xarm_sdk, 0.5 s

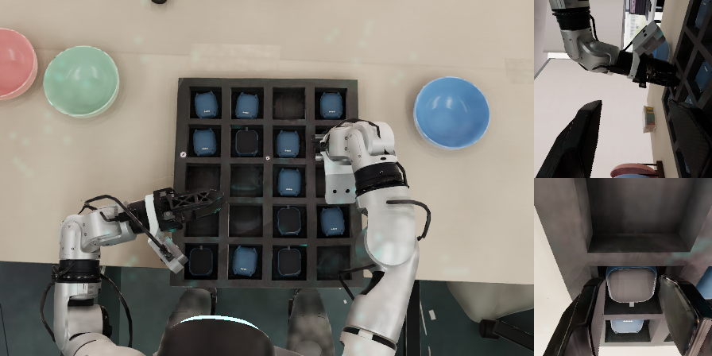R 376 -133 40, 23 1 -97, -6 100 0, 38. L 258 46 138, 29 -96 0, -1 -1 -100, 50. Camera 102 -36 987, 22 1 -97, 6 -100 0
right.set_servo_cartesian([376.1, -133.4, 39.7, -179.9, 13.3, -176.3])
right.set_gripper_position(399)
left.set_servo_cartesian([258.1, 46.1, 137.6, -89.8, -0.5, -163.1])
left.set_gripper_position(516)

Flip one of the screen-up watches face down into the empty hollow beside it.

right.set_servo_cartesian([376.8, -133.2, 34.6, -179.8, 13.3, -176.3])
right.set_gripper_position(396)
left.set_gripper_position(503)
